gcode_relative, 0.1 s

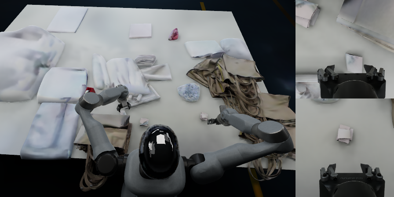R 413 -483 142, 25 -1 -97, 0 -100 1, 68. L 551 255 51, 0 2 -100, -39 92 1, 81. Camera -155 41 1343, 55 1 -84, 3 -100 2

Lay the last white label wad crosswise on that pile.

T1 G91 G1 X0.0 Y0.0 Z0.0 A0.0 B0.0 C0.0 S68.9
T2 G91 G1 X-0.2 Y2.3 Z-0.3 A0.0 B0.0 C0.4 S81.2
